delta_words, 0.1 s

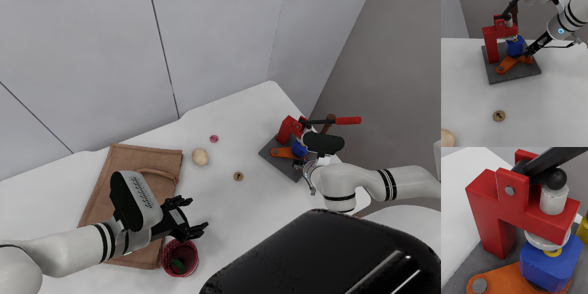R 269 722 368, 12 79 59, 98 0 -20, 14. L -59 544 151, 58 71 40, 56 0 -83, 58. Camera 776, 0 86 51, 100 0 0

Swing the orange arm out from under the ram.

R left 14 near 14 tipnear 4 cw 9 tipleft 1 close 7 L tipaway 0 open 1
